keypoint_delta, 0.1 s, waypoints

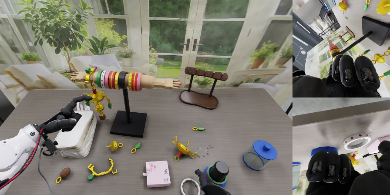R 187 669 191, -55 77 33, -51 1 -86, 87, tips -57 -98 207, -44 -208 204, -10 -117 108, 4 -115 106, 15 -113 96. L -214 433 352, 99 -4 -13, 13 8 99, 93, tips -66 102 194, -46 217 193, -8 129 111, 4 125 96, 20 119 86. Camera 690, -1 68 73, 100 1 0

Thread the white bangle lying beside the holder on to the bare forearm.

R501511501500499504495498496t500500500i500500500m500500500l500500500 L499499500500501501500500501l500500500
